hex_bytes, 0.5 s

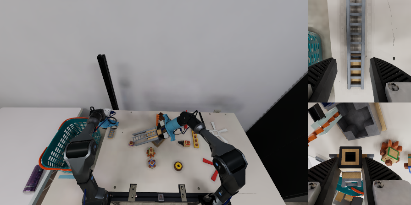R 57 713 434, -53 83 16, 27 35 -90, 31. L -297 795 512, 2 96 27, 100 -1 -3, 47. Camera 853, 2 71 70, 100 -3 0

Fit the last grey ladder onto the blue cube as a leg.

80F7FB7FC802807809FFF7F47FF8EA8008008007F4
